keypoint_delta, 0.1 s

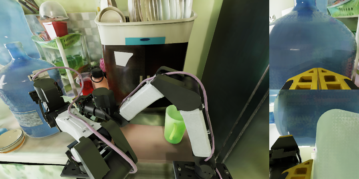R -281 325 442, -91 0 42, 0 100 1, 9. L -417 245 472, -68 -15 72, 73 0 69, 0. Camera 559, -2 52 86, 100 3 0

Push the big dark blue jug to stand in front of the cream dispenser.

R488504510500506500499489500 L495496504502498501502498501
